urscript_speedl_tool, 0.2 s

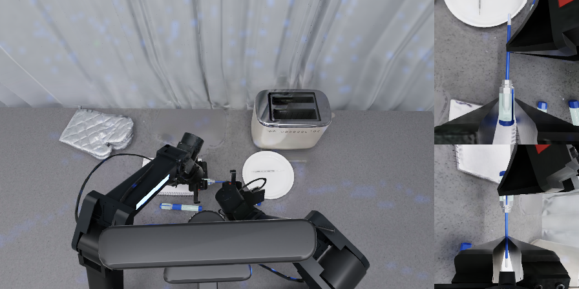R 21 829 290, -15 64 75, 4 -76 65, 4. L -50 824 297, 32 95 8, 4 7 -100, 18. Camera 929, -1 89 47, 100 2 0

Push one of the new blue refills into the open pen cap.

speedl(in_tool([0.003, -0.002, -0.001, 0.01, 0.02, 0.00]), a=5) # right
rq_move(255) # right
speedl(in_tool([0.002, 0.001, 0.000, -0.01, 0.02, 0.00]), a=5) # left
rq_move(255) # left
